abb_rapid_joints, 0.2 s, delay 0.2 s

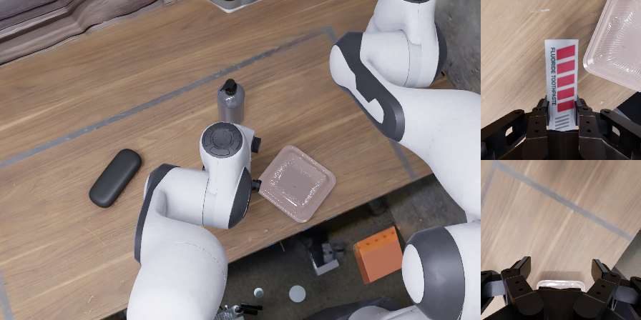R joints -4 2 -17 -125 0 126 -2, 502 -440 252, 0 0 -100, -90 -45 0, 76. L joints -43 14 5 -129 -5 144 -38, 433 -88 133, 0 -4 -100, -65 -76 3, 26. Camera 152 20 1273, 28 -13 -95, -41 -91 0
T_ROB_R: MoveAbsJ [-4.4,1.6,-16.8,-124.6,0.3,126.1,-2.4], vmax, fine, tool0;
T_ROB_R: g_MoveTo 75.5;
T_ROB_L: MoveAbsJ [-42.9,13.8,5.2,-128.6,-5.2,143.7,-37.6], vmax, fine, tool0;
T_ROB_L: g_MoveTo 25.9;

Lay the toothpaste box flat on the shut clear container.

T_ROB_L: MoveAbsJ [-47.0,16.8,4.6,-121.5,-1.9,138.0,-46.7], vmax, fine, tool0;
T_ROB_L: g_MoveTo 0.3;
